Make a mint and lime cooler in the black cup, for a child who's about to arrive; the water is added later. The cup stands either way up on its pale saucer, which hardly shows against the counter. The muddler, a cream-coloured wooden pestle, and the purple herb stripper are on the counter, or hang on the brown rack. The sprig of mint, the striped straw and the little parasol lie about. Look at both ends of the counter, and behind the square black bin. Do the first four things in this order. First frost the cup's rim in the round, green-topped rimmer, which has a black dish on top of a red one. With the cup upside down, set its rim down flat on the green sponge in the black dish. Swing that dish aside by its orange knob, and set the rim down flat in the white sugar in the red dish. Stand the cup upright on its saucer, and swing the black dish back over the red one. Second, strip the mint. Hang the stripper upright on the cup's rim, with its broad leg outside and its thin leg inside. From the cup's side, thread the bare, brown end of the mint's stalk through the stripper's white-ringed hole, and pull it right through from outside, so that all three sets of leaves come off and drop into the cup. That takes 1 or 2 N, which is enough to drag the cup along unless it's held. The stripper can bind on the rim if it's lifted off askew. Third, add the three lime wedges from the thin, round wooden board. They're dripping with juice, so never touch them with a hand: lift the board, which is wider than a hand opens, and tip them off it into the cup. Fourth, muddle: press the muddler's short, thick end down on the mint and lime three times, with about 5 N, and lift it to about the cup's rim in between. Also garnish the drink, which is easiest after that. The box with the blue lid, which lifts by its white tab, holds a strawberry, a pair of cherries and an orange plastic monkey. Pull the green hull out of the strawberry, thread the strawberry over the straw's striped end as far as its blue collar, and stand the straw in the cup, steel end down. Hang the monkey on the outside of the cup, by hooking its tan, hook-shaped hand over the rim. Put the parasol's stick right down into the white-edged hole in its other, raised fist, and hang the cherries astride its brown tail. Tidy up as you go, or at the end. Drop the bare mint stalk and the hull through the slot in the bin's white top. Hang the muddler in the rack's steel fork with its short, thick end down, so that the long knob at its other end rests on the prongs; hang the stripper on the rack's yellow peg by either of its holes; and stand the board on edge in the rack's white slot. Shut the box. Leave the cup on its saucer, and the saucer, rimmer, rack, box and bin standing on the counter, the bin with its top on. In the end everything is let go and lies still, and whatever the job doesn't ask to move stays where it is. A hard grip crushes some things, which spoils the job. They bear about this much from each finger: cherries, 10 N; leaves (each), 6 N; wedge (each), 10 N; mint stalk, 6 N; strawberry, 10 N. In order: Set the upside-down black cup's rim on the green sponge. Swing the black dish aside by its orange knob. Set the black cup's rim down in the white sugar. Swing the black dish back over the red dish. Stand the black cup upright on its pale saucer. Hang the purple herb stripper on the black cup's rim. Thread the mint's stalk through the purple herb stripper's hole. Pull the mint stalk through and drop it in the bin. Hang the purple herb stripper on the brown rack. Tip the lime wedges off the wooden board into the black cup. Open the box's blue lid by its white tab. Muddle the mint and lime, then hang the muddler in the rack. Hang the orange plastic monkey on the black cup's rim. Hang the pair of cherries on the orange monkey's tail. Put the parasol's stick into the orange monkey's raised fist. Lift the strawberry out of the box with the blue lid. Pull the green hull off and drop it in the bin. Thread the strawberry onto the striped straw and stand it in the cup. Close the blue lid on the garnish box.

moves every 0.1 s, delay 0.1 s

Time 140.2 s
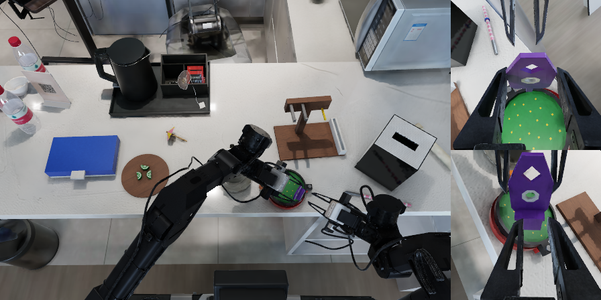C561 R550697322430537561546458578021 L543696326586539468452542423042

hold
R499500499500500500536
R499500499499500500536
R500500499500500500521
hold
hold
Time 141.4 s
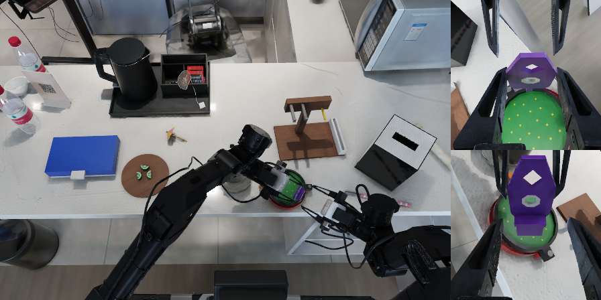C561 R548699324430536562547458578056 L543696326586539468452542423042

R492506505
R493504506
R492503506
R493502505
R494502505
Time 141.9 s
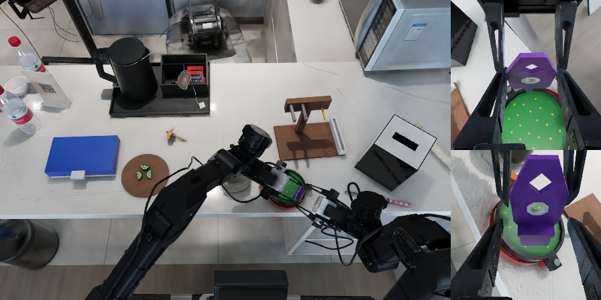C561 R545702327430537561547459578056 L543696326586539468452542423042

R494503506
R494503505
R496501503
R498500502
hold
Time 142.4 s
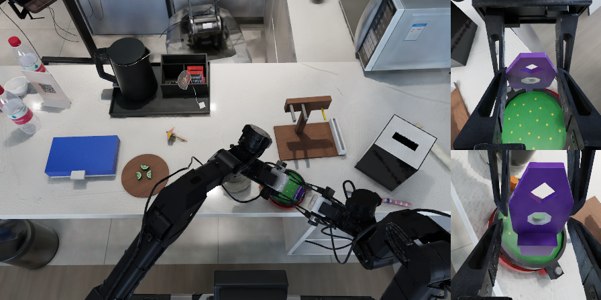C561 R543703328430537561547459578056 L543696326586539468452542423042

hold
R499500500500501500460
R499500500500501500460
R499500500500500500460
R499500500500500500460
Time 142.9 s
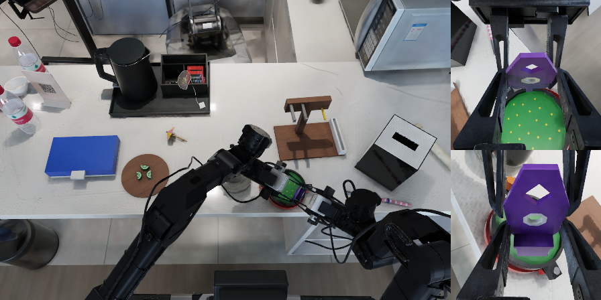C561 R543703329431537562548459578042 L543696325586539468452541423042

R500501500500500500460
R500501499500500500460
hold
hold
hold
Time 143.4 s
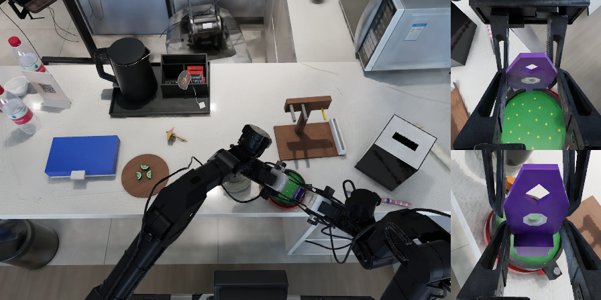C561 R543703329431537562548459578042 L543696326586539468452541423042

hold
L501500500500499500515
L501500500500499500515
L500500500501500500512
hold
L494496503
L488493506
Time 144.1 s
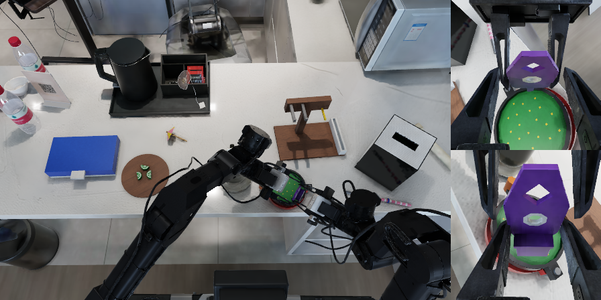C561 R543703329431537562548459578042 L543696326586539468452542423055

R505501513498505501490 L483490508
R510502525495511503490 L480488509
R513502534494515504490 L480488508
R514502537495516504490 L481489508500499499500
R509501524497510502490 L488493506
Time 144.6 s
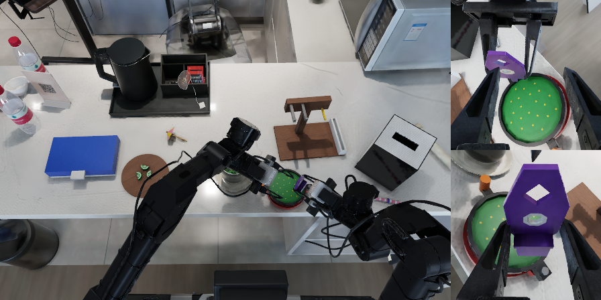C561 R545703336437538568558465573042 L536693328586540468452542423055

R510501523497511503490 L494497502
R514500530496515505490 L498499500
R509499523498510503490
R510500522498510503490
R515500528497515505490
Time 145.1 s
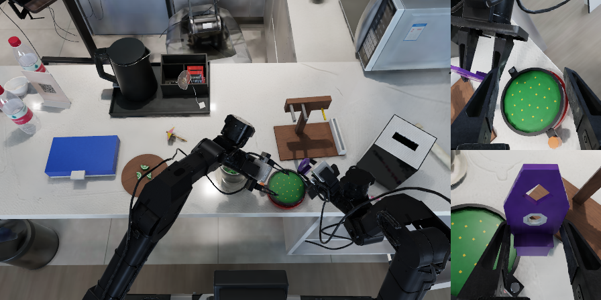C561 R550703350451539578576474560042 L533691330587539469453542422055

R518498534497517506490
R518498533497517506490
R519497532498517506490
R518497529499516507490
R512498519500510504490
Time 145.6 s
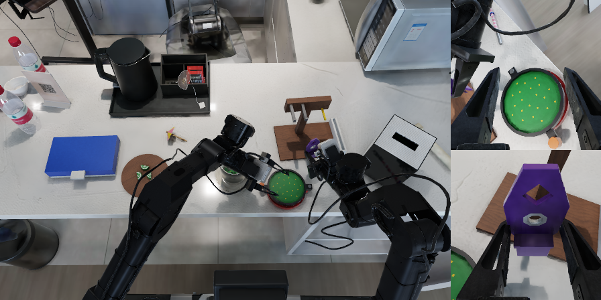C561 R558702364472538588592486536042 L533691330587539469453542423055

R510499515500508503490
R512498515499509504490
R512498515499509504490
R510498512500508503490
R508499510500506502490
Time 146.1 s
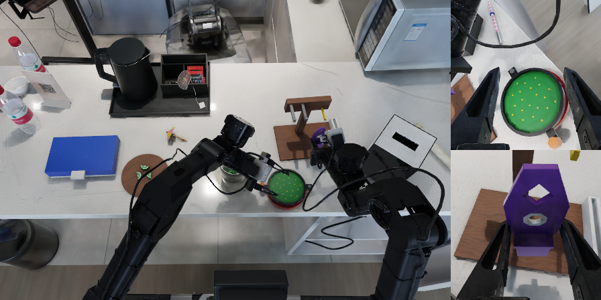C561 R563701372483537591597493521042 L533691330587539469453542423055

R507500508500505502490
R507499508500505502490
R507499507500505502490
R507499507500505502490
R508500507500505502490
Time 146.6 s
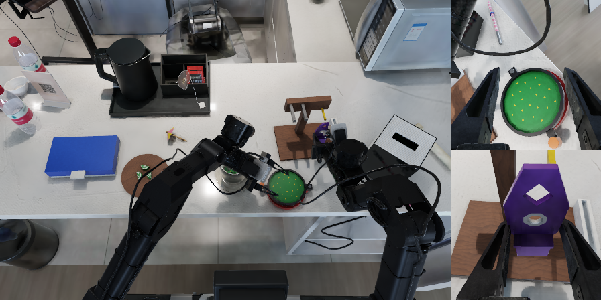C561 R565700375488536593599496514042 L533691330587539469453542423055

R506500505500503501490
R504500502
R503501501
R502501501
R503501501
R503500501
R502500501
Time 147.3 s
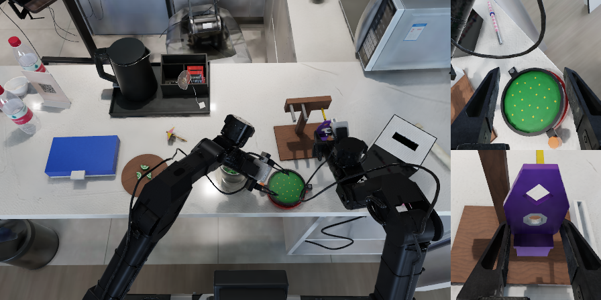C561 R567700377491536593599498510042 L533691330587539469453542423055

hold
hold
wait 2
R500501502
R499501504499499500490
R499501506
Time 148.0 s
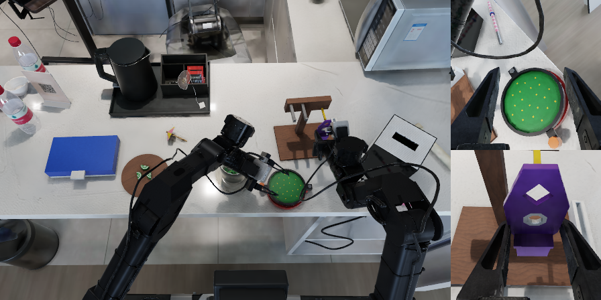C561 R567700377491536593599498510042 L533691330587539469453542423055

R500500506
R499499505
R499500504
R499500504
R499500504
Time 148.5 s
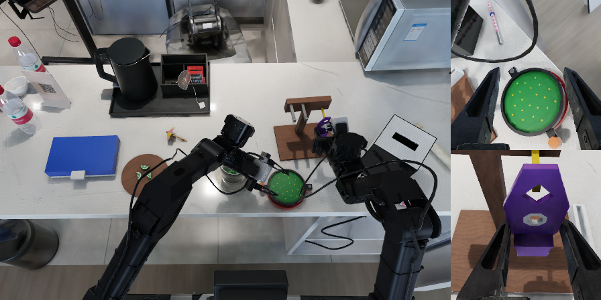C561 R567700380491537593599498510042 L533691330587539469453542423055

R499500503
R499500503
R499500504
R499500504
R500500504
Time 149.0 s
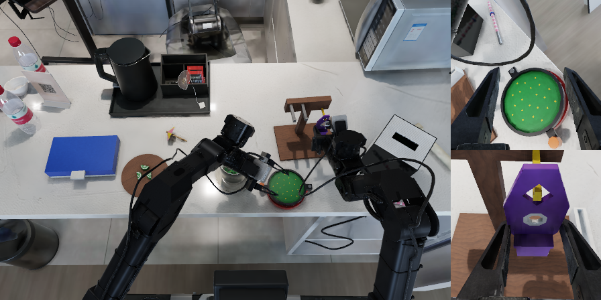C561 R567700382491537593599498510042 L533691330587539469453542423055

R499500503
R499502504
R499503505
R499503503
R499501501
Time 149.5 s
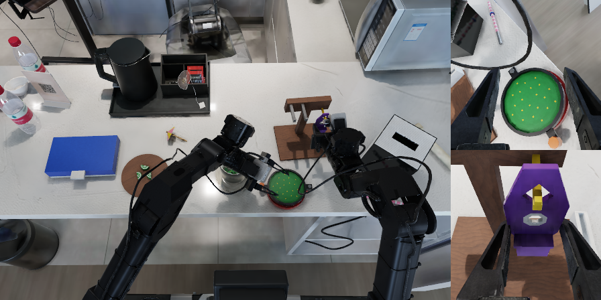C561 R567701383491537593599498510042 L533691330587539469453542423055

hold
hold
R499499500501499500515 L494501506497495504530
R499500500501499500515 L487501513494490508530
R500500500500500500512 L481499518493486509517
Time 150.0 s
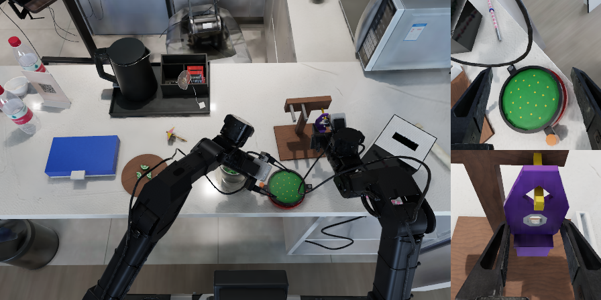C561 R567701384491536593599498510048 L532691331586541471455538420076

L478497520492485509500
R500497494 L476497519492485509500
R500494488 L476497519493484509500
R499490476501499500500 L475498518493484508500
R498486468501497499500 L475499516493485508500
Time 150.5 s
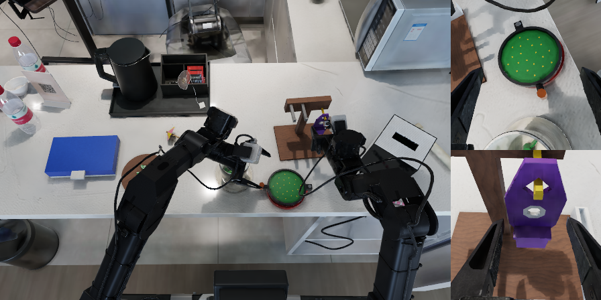C561 R567700381491537592599498511055 L521692340584552487473519406085

R492492473498491498500 L474500516492484508500
R485497482496485496500 L473501515492484508500
R484502489495483496500 L472502515493484508500
R485505491495483496500 L472501514493484508500
R485504492496484496500 L472502513493484507500
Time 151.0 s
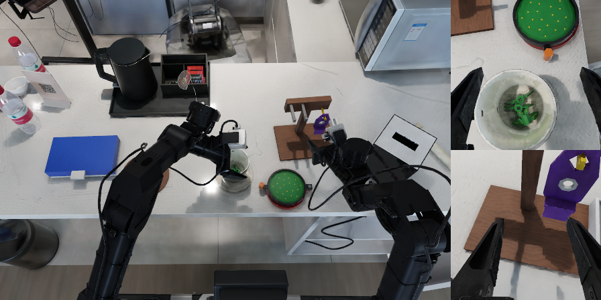C561 R561699370473543586594494533055 L508693348578563501499503400085

R484503491496483497500 L471502513493484507500
R484504490496483498500 L470504512492483507500
R486506490496483498500 L470504512493483507500
R486506489497482498500 L469505511493483507500
R486505489497483498500 L469504510493483507500
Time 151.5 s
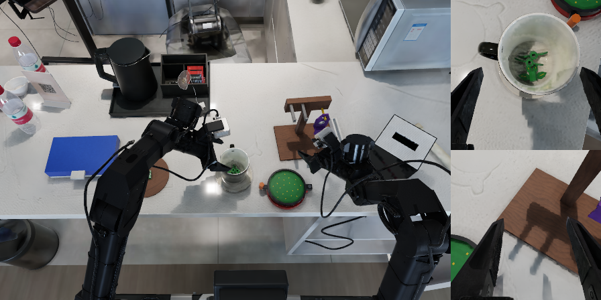C561 R552702364449551570578493562055 L494696354567573513528491405085

R487507488497483499500 L469505509493483507500
R486507487498482500500 L469505508493483507500
R487507486498483500500 L468506507494483507500
R487507485497482501500 L468506507494483506500
R487506484498482502500 L467506506494483506500
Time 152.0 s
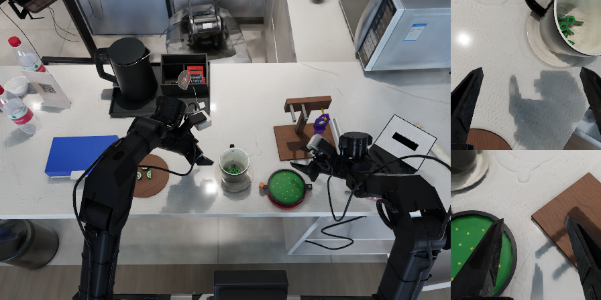C561 R545706357430554547553495584055 L478699359552583522557485419085

R488507485498483502500 L467507506494482506500
R486507483498482502500 L467508504494482506500
R485507482498482503500 L467508503494483506500
R485508480498482504500 L467508503494482506500
R484509478498482504500 L467508503494482507500
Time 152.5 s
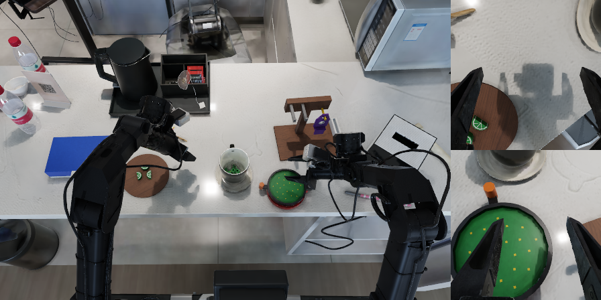C561 R539708349417551524526498596055 L464702361537589525578485439085

R485510480498484504500 L467510501494482507500
R487509481498486504500 L467511501494482506500
R492505489498492502500 L467511500495482506500
R496502496498497500500 L467512499495483506500
R498499500 L480508499496490504500
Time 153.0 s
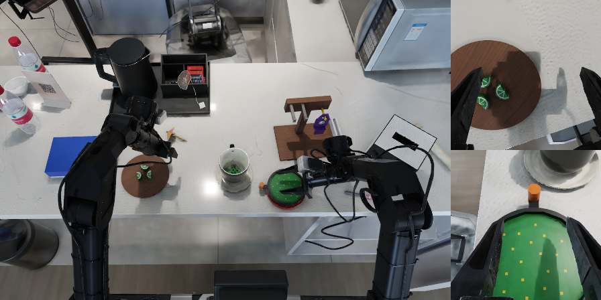C561 R534712339411546500501502600055 L446707362517595526595490472085

R498499500 L483506499497491503500
R498499499 L482507499498489504500
R498499499 L481506499498490504500
L486505499498493503500
L489504500498494502500
